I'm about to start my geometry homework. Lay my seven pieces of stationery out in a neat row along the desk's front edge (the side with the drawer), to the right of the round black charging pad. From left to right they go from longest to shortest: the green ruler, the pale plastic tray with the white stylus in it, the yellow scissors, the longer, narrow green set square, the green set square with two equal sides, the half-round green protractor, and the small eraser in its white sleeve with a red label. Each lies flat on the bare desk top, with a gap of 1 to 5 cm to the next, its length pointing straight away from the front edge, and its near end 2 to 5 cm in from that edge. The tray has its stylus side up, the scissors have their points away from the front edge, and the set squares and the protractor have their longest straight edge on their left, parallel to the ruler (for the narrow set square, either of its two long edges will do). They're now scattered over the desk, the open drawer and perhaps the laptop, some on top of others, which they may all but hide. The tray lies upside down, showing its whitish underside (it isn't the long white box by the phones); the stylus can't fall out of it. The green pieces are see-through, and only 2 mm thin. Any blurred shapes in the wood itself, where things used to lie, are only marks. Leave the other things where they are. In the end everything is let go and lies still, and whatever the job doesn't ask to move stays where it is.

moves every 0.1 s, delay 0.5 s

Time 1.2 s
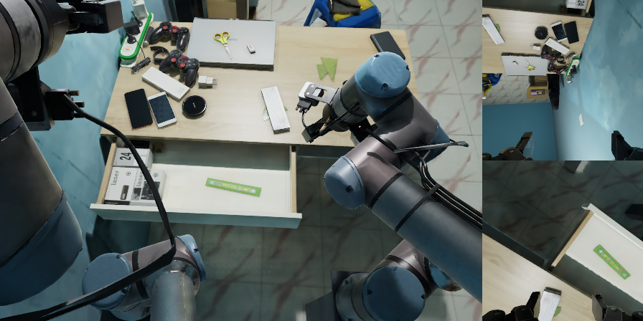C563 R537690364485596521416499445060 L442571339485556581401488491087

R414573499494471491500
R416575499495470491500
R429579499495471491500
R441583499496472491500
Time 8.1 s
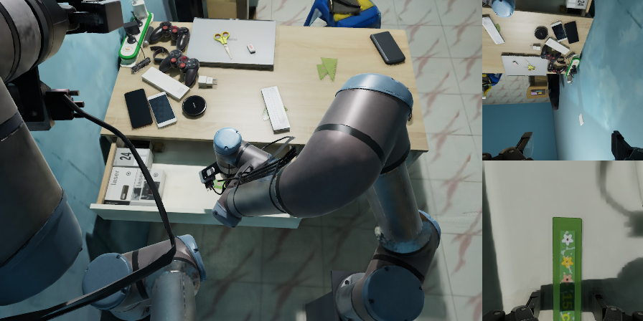C563 R485774363500600499477499403061 L442571339485556581401488491087

R500498500
R500497500
R500496500
R499496500
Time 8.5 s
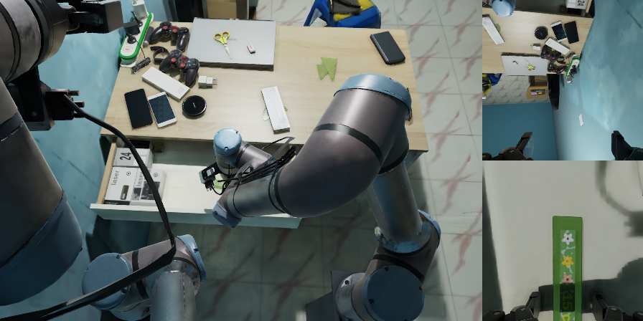C563 R485774364500600500477500403061 L442571339485556581401488491087

R499496501
R499497501
R499498501
R499499501
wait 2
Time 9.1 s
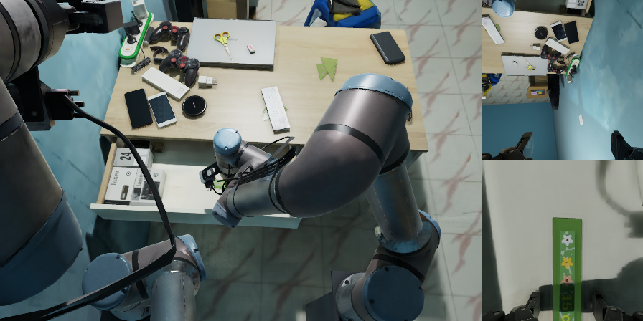C563 R485773363500600499477499403061 L442571339485556581401488491087

hold
hold
R500501500
R500502499
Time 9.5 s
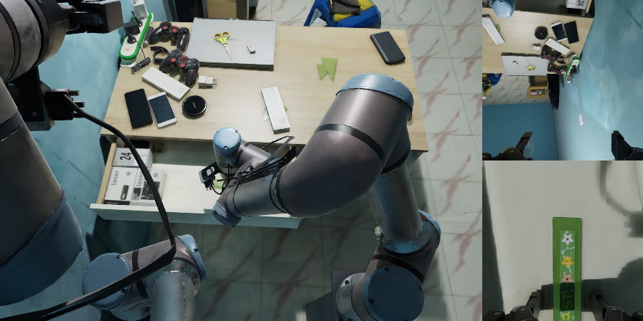C563 R485773364500600500477499403061 L442571339485556581401488491087

hold
hold
hold
R501502499
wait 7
R500500501
R500500501
R500500501
R500500501
R499500500
R499501500
hold
hold
hold
hold
hold
R500501500
hold
hold
hold
hold
hold
R501499500
R502496499
R502495499
R502495499
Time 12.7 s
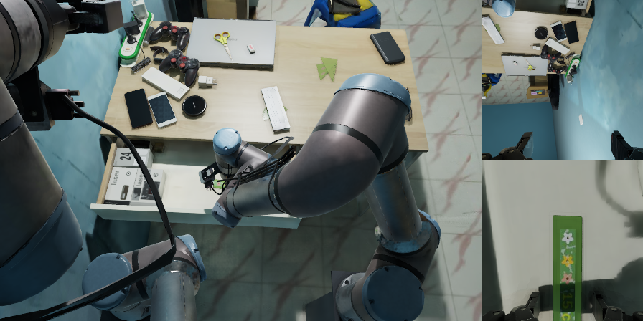C563 R485774364500600500477499403061 L442571339485556581401488491087

R502495499
R501497499
R501498499
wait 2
R500499500501500500489
R500500500501500500489
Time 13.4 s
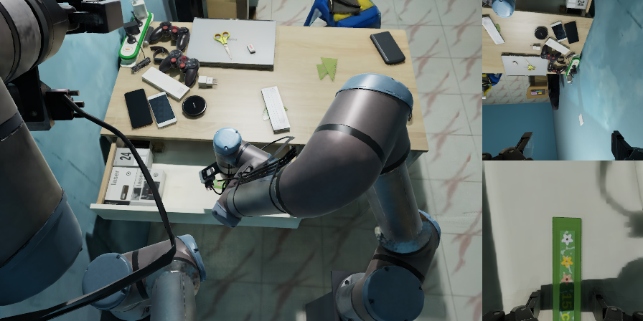C563 R485773363500600499477499403061 L442571339485556581401488491087

R500500501501500500483
R500500501500500500483
R500500501500500500482
R500500500500500500488
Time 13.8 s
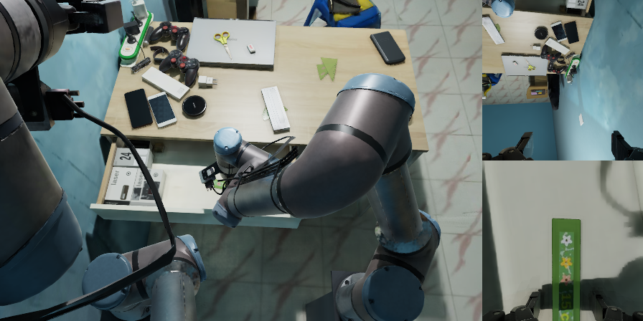C563 R485773363500600499477499403061 L442571339485556581401488491087

R500500500500500500486
R500500500500500500489
R500500500500500500486
R500500500500500500489
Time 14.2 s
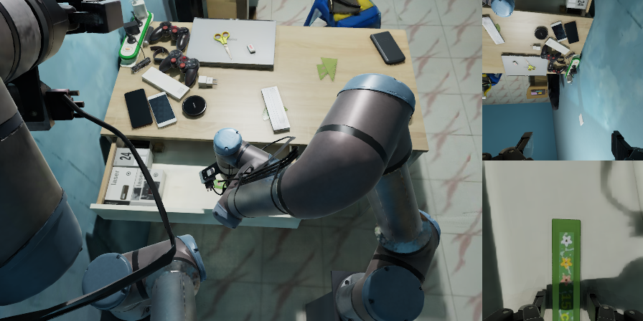C563 R485773363500600500477500403047 L442571339485556581401488491087

R500500500500500500483
R500500500500500500486
R500491500500500500470
R500482500500500500470
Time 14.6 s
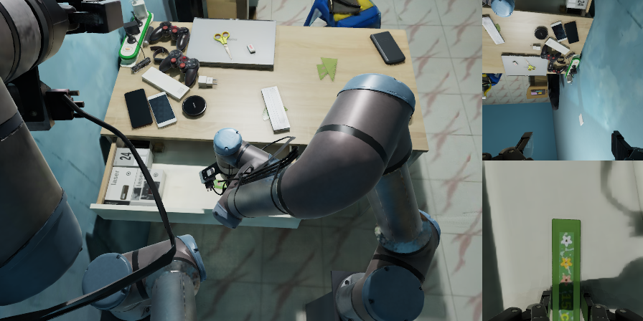C563 R485773363500600500477500403036 L442571339485556581401488491087

R500471500500500500470
R500464500
R500470500
R500478500
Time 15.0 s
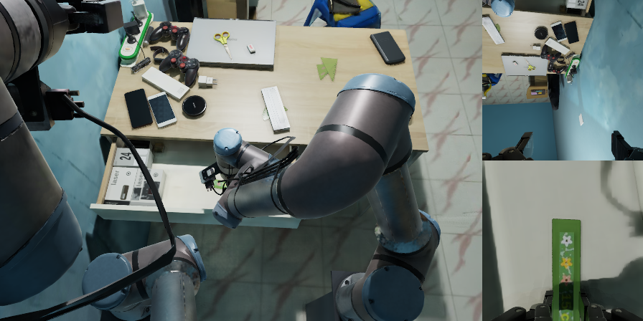C563 R485772363500600500477500403031 L442571339485556581401488491087

R500487500
R500494500
R500497500
hold
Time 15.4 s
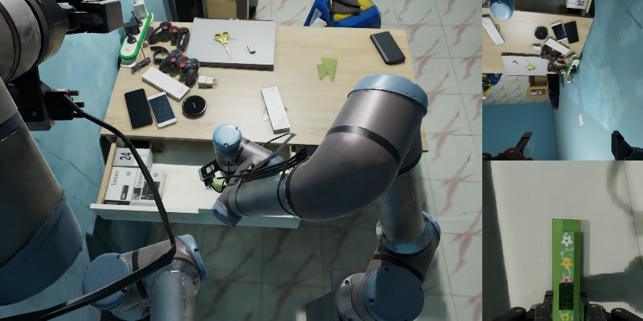C563 R485766363500600500477500403031 L442571339485556581401488491087

hold
hold
hold
hold
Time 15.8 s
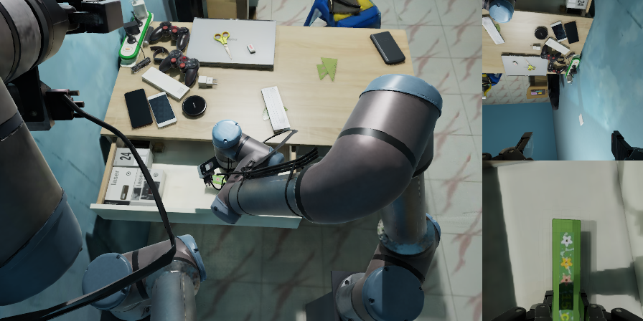C563 R485763363500600500477500403031 L442571339485556581401488491087

R500482500
R500464500
R499439505500503500490
R499419510500506500490
R497421535500521500490
R495429557500536500490
R493450580500549500490
R492469596500558500490
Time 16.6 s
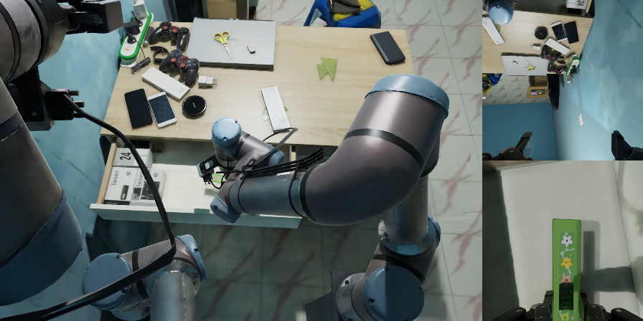C563 R485757363500600500477500403031 L442571339485556581401488491087

R491484606499563500490
R491494612499565500490
R491499612499564500490
R492502610500563500490
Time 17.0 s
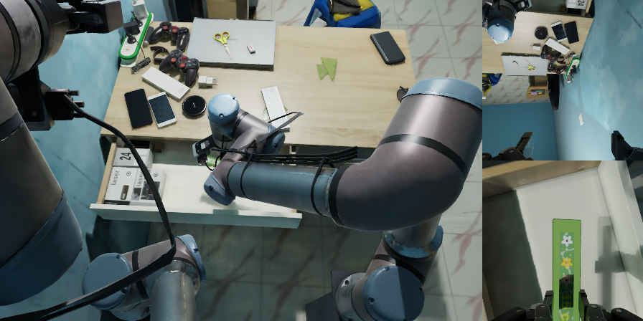C563 R484739373500600500458500409031 L442571339485556581401488491087

R493510600500558500490
R493517591500554500490
R495529571500544500490
R496538553499536500490
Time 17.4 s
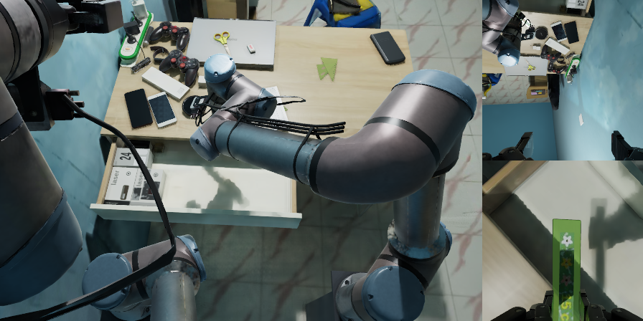C563 R481734398500600500418500443031 L442571339485556581401488491087

R498540534499524500490
R499539520499515500490
R499531511500508500490
R500524505500504500490
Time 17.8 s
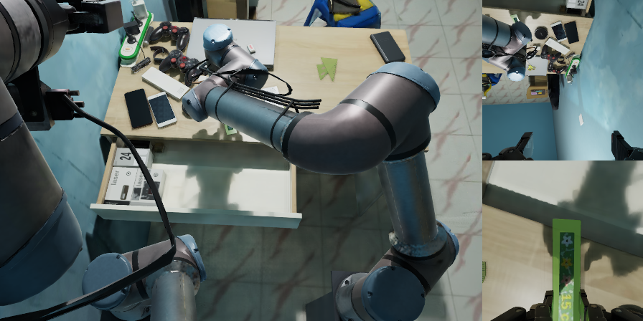C563 R479736422500600500401500487031 L442571339485556581401488491087

R500516502
R500511501
R501508500
R501506500
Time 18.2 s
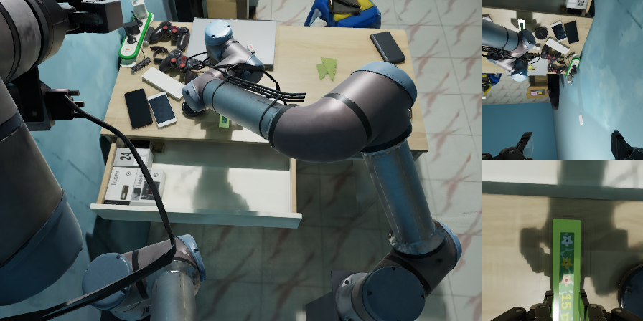C563 R479745430500600500400500506031 L442571339485556581401488491087

R501504499
R501504499
R501503499
R501502500
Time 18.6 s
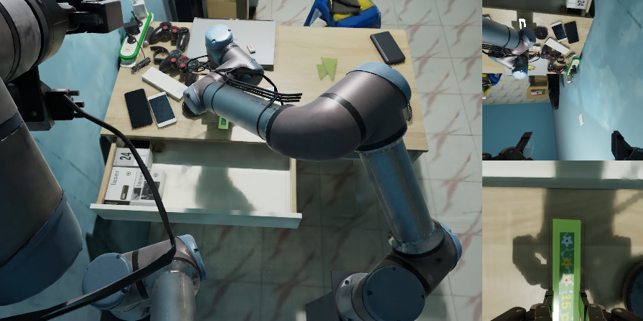C563 R479748431499600500400499508031 L442571339485556581401488491087

hold
hold
hold
hold
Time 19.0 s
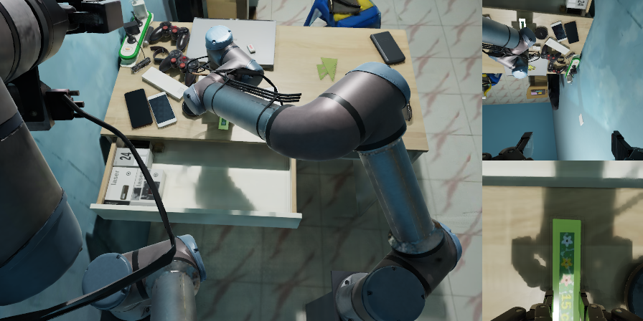C563 R479749431500600500400500508031 L442571339485556581401488491087

R500500500500500500514
R499500500500500500513
R499500500500500500513
R499500500500500500513
R501484499500499500513
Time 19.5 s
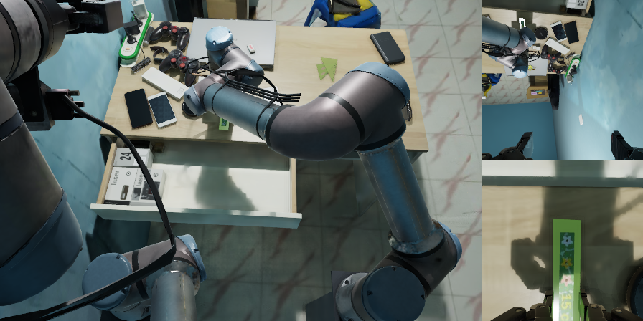C563 R479749431500600500400500508031 L442571339485556581401488491087

R503468499500498500500
R523457496500494500534
R541448494500490500534
R564460490500487500534
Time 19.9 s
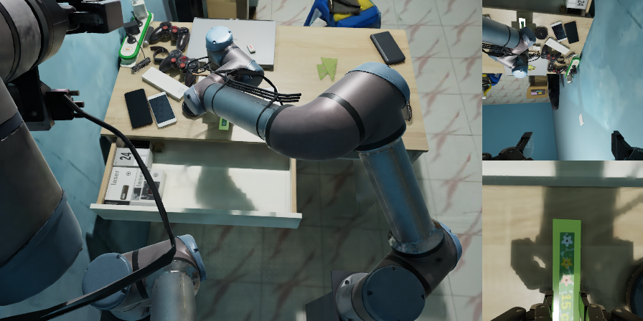C563 R479749431500600500400500508044 L442571339485556581401488491087

R580473486500486500534
R586485485500485500526
R586493485501486500509
R580498486501487500500
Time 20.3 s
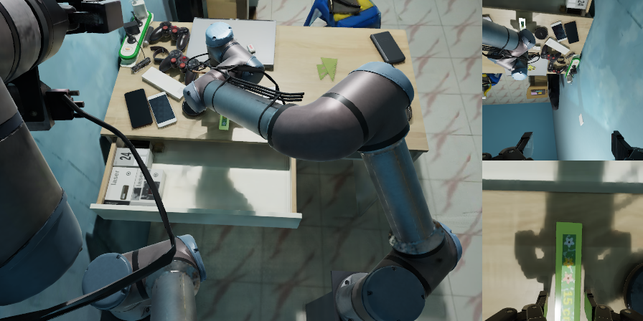C563 R482743430500600500400500505044 L442571339485556581401488491087

R573501487501488500500
R562504489500490500500
R554507490500491501500
R539511493500493501500
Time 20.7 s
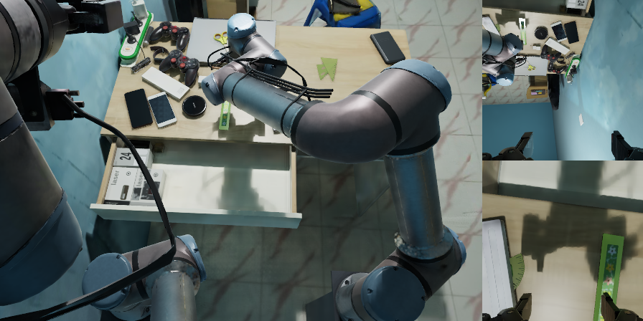C563 R501737427500600499400500493078 L442571339485556581401488491087

R527514495500494501500
R516511497500496500500
R509507498
R504504499
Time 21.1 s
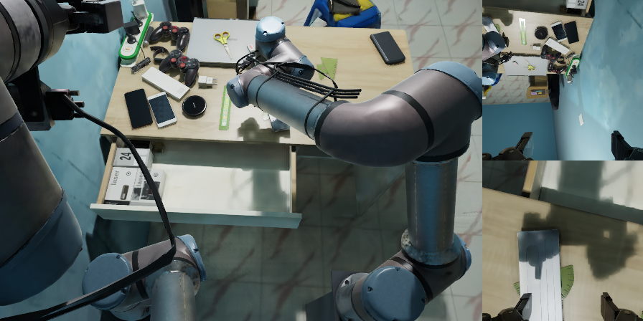C563 R518738424501600500401501484078 L442571339485556581401488491087

R502502499
hold
hold
hold
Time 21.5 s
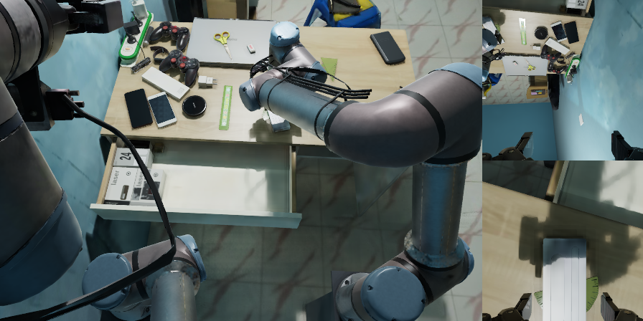C563 R524740423500600500402500480078 L442571339485556581401488491087

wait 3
R500503499
R500507498
R499507498
R499510497
R499512497
R499510497
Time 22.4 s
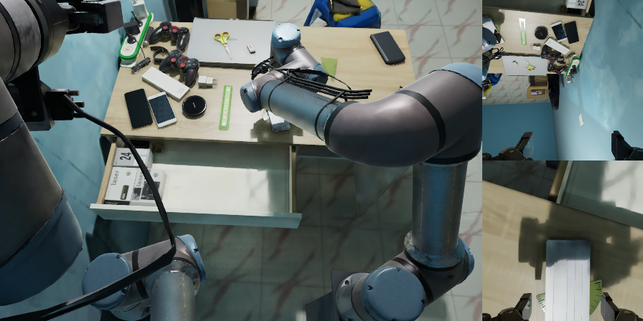C563 R524741423501600500402500479078 L442571339485556581401488491087

R499512498
R499513498
R499511499
R499512499
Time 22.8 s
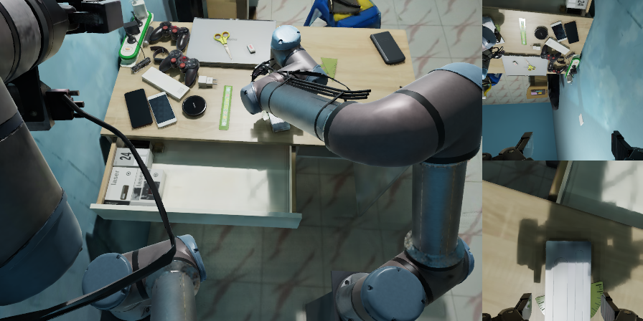C563 R524743422500600500402500479078 L442571339485556581401488491087

R499513499
R499511499
R500508500
R500505500
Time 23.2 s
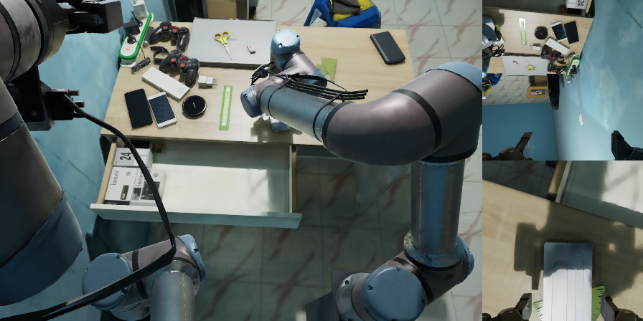C563 R524746422500600500402500479078 L442571339485556581401488491087

R500503500
hold
hold
hold
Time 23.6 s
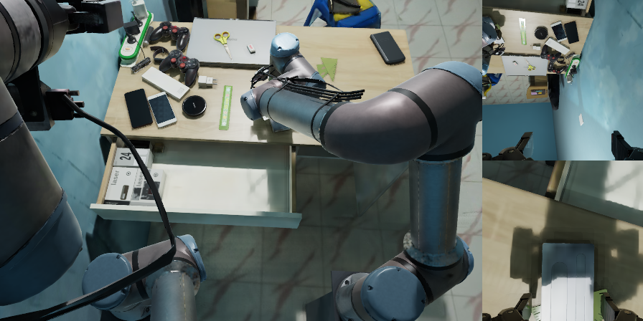C563 R524748421500600500402500479078 L442571339485556581401488491087

hold
hold
R500500500500501500469
R500500500500500501469
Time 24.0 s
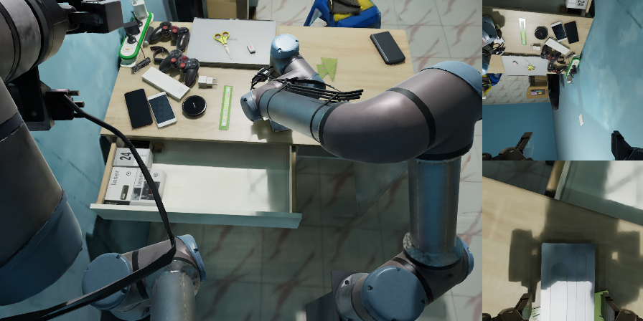C563 R524749421500600500402500479078 L442571339485556581401488491087

R500500500500500501469
hold
R500500500500500500477
R500500500500500500488
R500490500500500500460
R500481500500500500460
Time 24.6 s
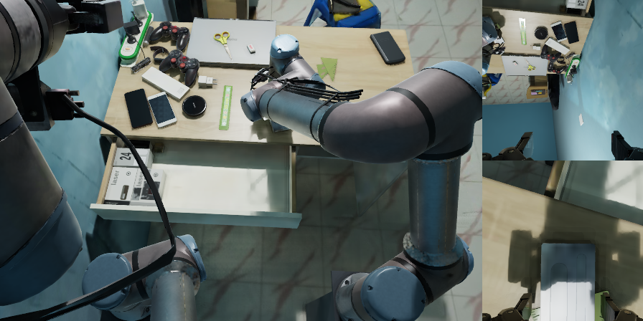C563 R524749421500600500402500479070 L442571339485556581401488491087

R500470500500500500460
R499461501
R499467501
R499476501
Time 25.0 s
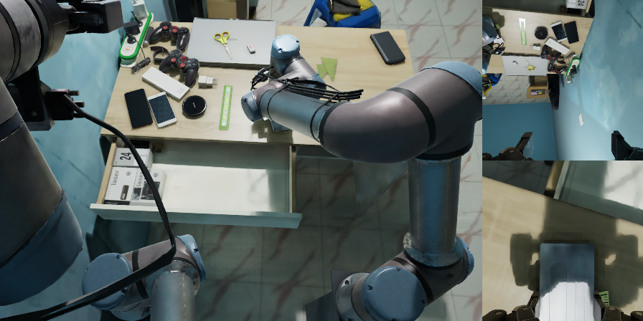C563 R524749421500600500402500479059 L442571339485556581401488491087

R499485501
R499491501
R499495501
R499497501
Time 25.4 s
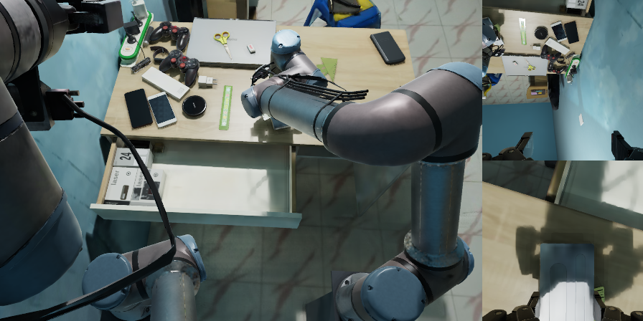C563 R524743421500600499402500479059 L442571339485556581401488491087

R500498500
hold
hold
hold
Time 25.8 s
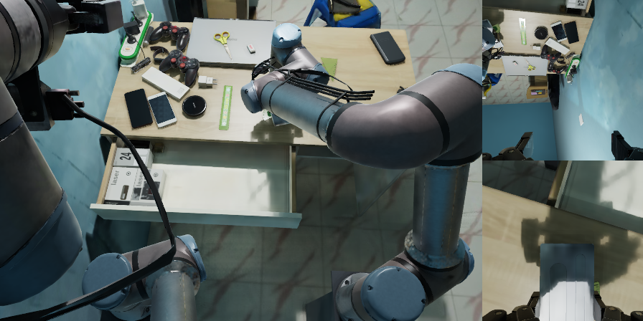C563 R524740421500600499402500479059 L442571339485556581401488491087

hold
hold
hold
hold
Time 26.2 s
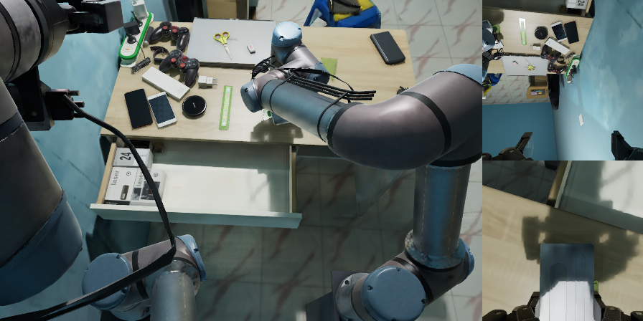C563 R524739422500600500402500479059 L442571339485556581401488491087

hold
R492493506504504503490 L501510514494504500500
R484484512507508507490 L503521528488508499500
R469485522513515515490 L506537547480514498500
R456488530519521523490 L509550561474519497500
R449491532521525530490 L514562569469524495500
R445491531523526534490 L517570573466527493500
R447487524522526538490 L522576572464529491500
R450482517520525540490 L525580571464531489500
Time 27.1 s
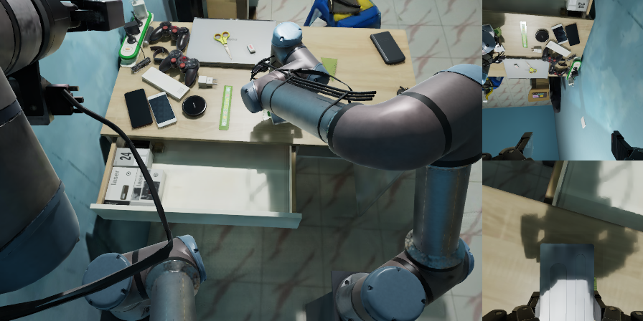C563 R522737423496600504401497483059 L442574343489561578401488495087

R456473507518523543490 L529583566464531486500
R461466499517520544490 L532585563464532484500
R468458487515517545490 L536587558464532481500
R474452478514514546490 L538588555464532478500
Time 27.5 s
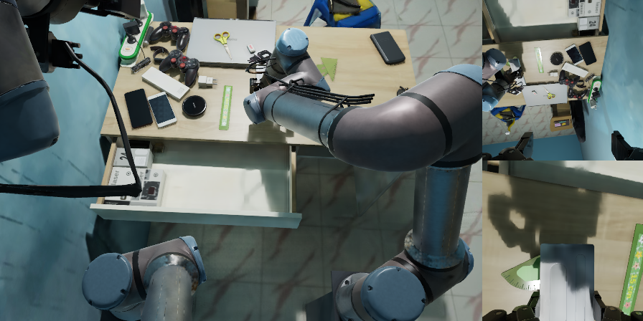C563 R510735431475594525403474501059 L446589360505580560402493517087

R482446466512511547490 L542588551464530475488
R488441457511508547490 L544588548464529472488
R495438446509505546490 L547588545464527469488
R501437439509502545490 L549587543464525467490
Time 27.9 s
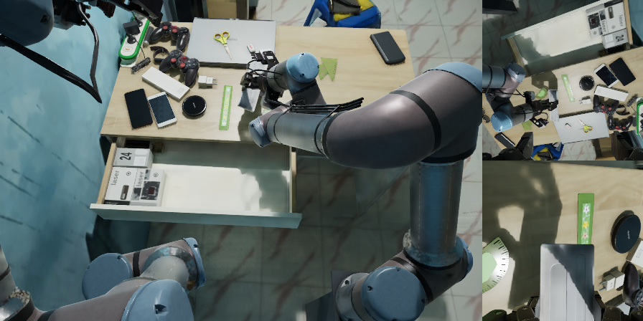C563 R499729433452575546420441512059 L453610377527592529410513542087

R506441436507499541490 L550587542464521465500
R510446436507497537490 L551587541464518464500
R511454442505496531490 L551587540465513464500
R512461448504496526490 L551587540466509464500
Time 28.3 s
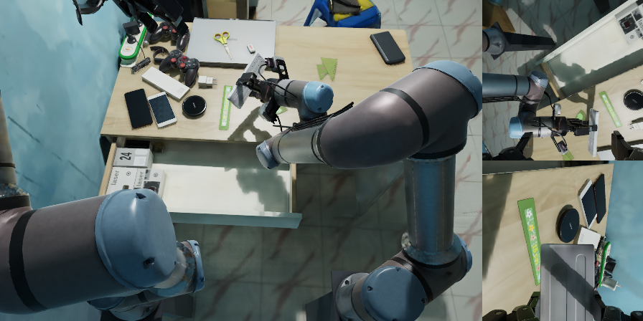C563 R495717427435550557446417511059 L461628387546589496426541553083

R510470457503496520490 L549585538468504467500
R509477466502497515490 L546582536470501469500
R506485477502497510490 L541576531473499474500
R504492486501498506490 L537571528476497478500
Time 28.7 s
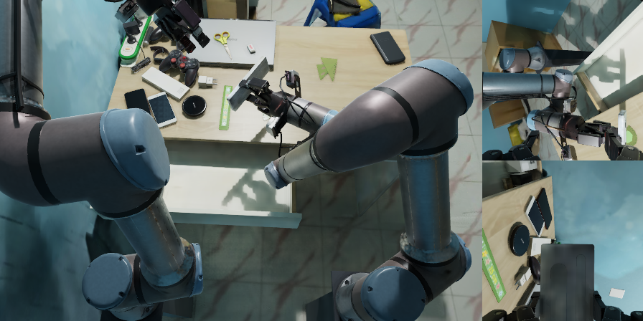C563 R496701411422517560481402504059 L475652399566562457456578545075

R502496492501499503490 L531562523480496482500
R501499496 L527554519483496486500
L521544515487496489500
L517535512489497492500
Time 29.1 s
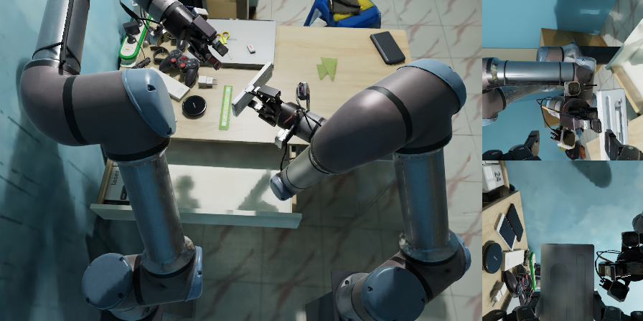C563 R498694401419502558497400501059 L486672408576528442482596523075

L511524508493498495500
L507515505496499497500
L504508503
L502505501
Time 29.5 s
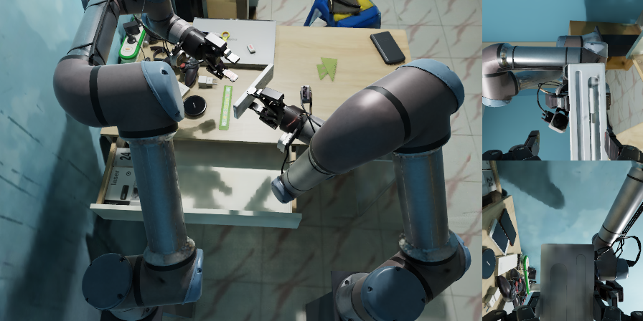C563 R499692399418500557500400500059 L494687413581507441496600506075

L501502501
hold
hold
hold
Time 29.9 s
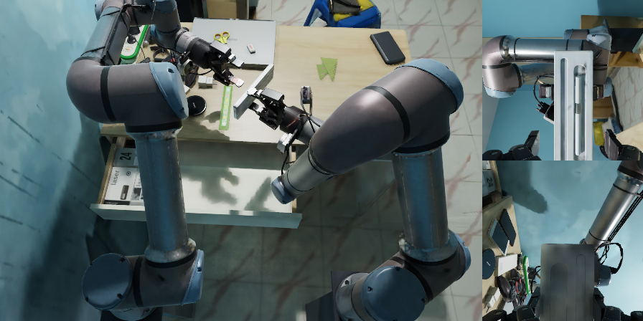C563 R499693399418500557500400500059 L496692415582501442500600501075

hold
hold
L511501492
L522502484
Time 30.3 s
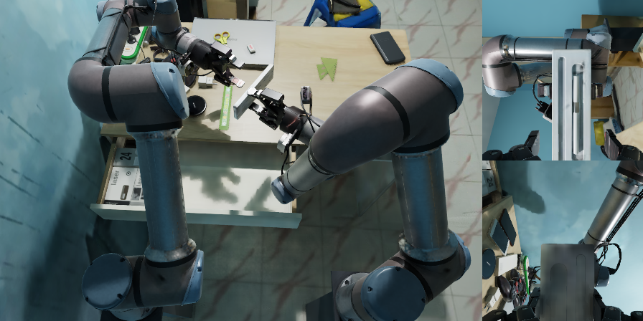C563 R499693399418500557500400500059 L497692415582500442500600500075

L529503479
L534502476
L530502478
L526501481
L519501485
L514500489
L509499493
L505499496
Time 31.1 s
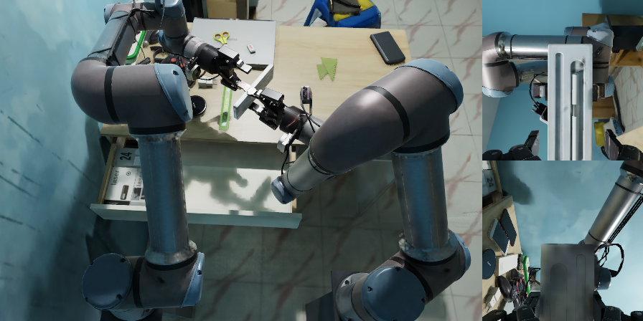C563 R498693399418500557500400500059 L504694410582500442500600500075

L503499497500500500460
L501499498500500500460
L500499499500500500460
hold
